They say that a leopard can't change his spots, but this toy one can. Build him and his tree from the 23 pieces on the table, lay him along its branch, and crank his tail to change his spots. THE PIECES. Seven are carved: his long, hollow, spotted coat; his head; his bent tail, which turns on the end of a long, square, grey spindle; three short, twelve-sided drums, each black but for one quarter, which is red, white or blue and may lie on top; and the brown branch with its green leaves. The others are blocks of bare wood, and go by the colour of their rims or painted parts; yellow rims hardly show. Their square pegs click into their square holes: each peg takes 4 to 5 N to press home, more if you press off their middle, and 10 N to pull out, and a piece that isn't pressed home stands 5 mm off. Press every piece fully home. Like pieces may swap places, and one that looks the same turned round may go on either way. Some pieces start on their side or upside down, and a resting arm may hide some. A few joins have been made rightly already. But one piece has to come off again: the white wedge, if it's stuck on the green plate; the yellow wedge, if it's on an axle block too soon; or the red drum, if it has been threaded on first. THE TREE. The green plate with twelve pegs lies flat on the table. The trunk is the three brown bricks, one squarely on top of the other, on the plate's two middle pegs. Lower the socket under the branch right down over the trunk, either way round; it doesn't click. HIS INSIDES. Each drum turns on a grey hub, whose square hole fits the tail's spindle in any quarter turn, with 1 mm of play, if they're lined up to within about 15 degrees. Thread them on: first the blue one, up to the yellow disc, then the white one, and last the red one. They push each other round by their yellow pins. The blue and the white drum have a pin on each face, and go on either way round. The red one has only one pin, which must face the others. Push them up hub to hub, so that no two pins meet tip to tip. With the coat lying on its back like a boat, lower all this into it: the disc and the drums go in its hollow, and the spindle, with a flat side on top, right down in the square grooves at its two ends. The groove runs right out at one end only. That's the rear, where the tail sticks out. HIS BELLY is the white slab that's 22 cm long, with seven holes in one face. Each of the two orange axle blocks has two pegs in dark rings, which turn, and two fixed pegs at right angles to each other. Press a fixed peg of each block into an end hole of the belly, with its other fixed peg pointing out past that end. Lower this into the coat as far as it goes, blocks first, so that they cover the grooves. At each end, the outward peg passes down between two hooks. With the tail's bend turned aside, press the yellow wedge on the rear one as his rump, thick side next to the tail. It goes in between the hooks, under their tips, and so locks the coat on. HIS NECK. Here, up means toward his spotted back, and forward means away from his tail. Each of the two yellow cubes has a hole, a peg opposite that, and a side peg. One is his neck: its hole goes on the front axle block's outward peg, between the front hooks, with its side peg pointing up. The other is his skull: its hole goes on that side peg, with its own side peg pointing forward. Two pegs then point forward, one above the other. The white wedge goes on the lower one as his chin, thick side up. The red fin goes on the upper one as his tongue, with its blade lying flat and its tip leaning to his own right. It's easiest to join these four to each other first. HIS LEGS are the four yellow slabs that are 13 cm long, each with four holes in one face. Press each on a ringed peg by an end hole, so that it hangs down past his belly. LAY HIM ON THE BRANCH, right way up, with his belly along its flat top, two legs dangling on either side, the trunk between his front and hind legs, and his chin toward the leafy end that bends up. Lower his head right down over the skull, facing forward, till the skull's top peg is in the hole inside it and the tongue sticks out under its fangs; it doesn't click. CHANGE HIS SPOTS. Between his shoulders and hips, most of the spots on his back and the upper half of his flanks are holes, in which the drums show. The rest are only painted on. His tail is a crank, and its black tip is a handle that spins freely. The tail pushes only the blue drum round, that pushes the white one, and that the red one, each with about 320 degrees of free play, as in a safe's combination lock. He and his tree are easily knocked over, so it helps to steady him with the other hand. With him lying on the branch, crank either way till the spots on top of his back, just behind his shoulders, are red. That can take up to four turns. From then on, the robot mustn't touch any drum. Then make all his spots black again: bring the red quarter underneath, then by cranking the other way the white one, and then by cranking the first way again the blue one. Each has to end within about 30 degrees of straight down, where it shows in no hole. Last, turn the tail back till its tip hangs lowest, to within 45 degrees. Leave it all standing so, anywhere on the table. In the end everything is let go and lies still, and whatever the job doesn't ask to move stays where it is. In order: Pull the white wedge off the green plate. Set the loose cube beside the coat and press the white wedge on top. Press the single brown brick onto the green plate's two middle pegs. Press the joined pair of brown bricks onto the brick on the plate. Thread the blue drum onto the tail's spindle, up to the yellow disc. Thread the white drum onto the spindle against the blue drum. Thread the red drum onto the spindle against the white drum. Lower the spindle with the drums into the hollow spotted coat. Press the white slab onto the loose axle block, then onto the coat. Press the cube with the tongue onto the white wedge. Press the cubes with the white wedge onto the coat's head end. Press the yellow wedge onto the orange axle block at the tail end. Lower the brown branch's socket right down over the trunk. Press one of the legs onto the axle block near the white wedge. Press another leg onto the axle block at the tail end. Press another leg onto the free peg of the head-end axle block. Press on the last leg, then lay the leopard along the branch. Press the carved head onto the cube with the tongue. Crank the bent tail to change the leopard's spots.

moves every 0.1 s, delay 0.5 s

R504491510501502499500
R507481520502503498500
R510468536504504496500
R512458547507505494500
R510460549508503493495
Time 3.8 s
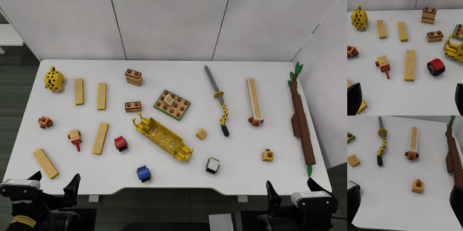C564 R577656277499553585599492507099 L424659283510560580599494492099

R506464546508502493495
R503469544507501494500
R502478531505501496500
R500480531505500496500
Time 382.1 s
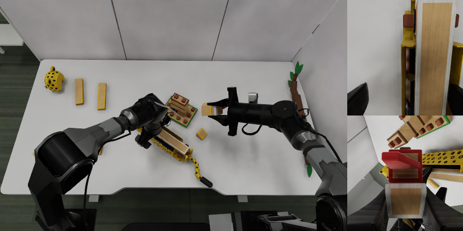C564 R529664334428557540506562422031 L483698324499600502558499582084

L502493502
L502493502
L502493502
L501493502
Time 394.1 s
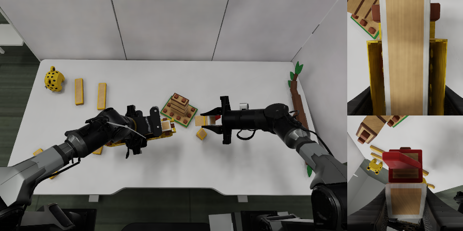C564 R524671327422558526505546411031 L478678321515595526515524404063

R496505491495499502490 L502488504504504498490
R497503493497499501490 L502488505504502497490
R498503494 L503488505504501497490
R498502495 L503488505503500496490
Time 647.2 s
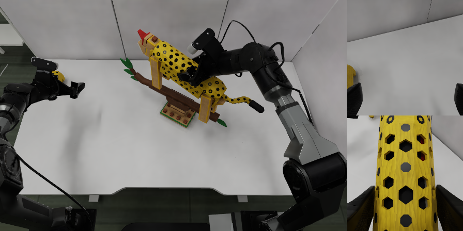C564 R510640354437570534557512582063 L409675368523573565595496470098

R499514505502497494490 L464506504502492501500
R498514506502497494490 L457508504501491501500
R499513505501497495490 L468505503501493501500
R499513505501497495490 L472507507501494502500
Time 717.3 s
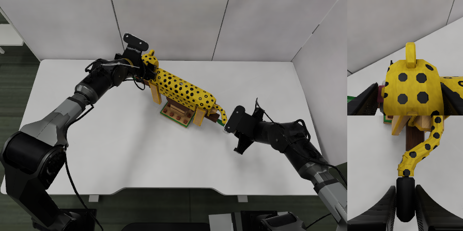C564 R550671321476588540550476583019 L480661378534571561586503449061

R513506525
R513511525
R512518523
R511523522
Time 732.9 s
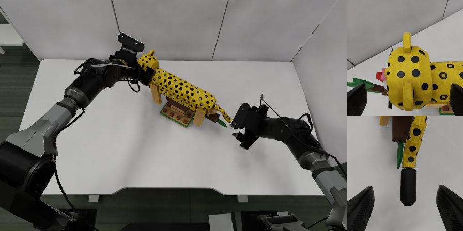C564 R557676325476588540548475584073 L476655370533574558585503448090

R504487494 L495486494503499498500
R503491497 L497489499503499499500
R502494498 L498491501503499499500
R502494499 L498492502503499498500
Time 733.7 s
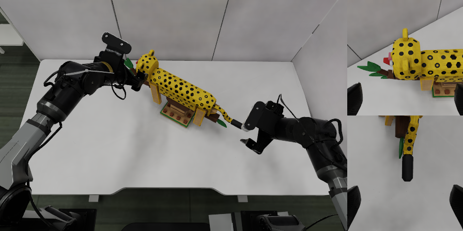C564 R560663319475588540549476584099 L471643359534574558585503447098

R501495499 L499490503503499498500
R501495499 L499490503504499498500
R501495499 L499489503504499498500
R501495499 L499489504504499498500
R501494499 L499489504504499498500
R501495499 L499490504504499498500
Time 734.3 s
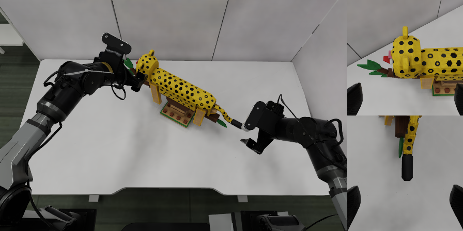C564 R560663319475588540549476584099 L471644358533574558585503447098

R501497499 L498489504504499498500
R501498500 L498489504504499498500
R501498500 L499489504504499498500
R501498500 L499490503504499498500
R501498500 L499489503504499498500
L499489504504499498500
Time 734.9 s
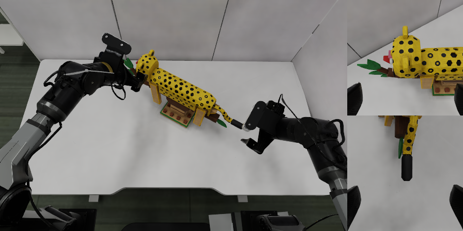C564 R560662319475588540549475584099 L471644358533574558585503447098

L498490504504499498500
L498489504504499498500
L498489504504499498500
L499489504504499498500
L499489503504499498500
L499490503504499498500
L499489504504499498500
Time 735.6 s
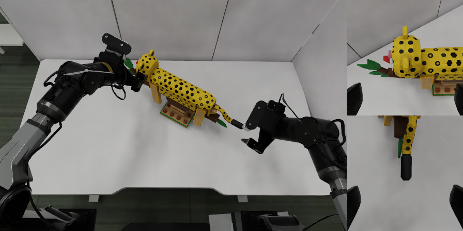C564 R561662319475588540549475584099 L471644358533574558585503447098

L499489504504499498500
L498490504504499498500
L498490504504499498500
L499489504504499498500
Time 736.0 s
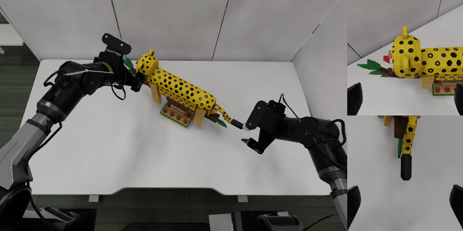C564 R561662319475588540549475584099 L471644358533574558585503447098

L499489503504499498500
L499489503504499498500
L499489504504499498500
L498489504504499498500
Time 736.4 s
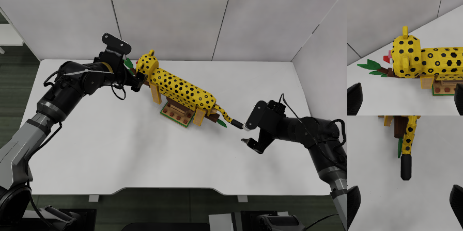C564 R561662319475588540549475583099 L471644358533574558585503447098

done
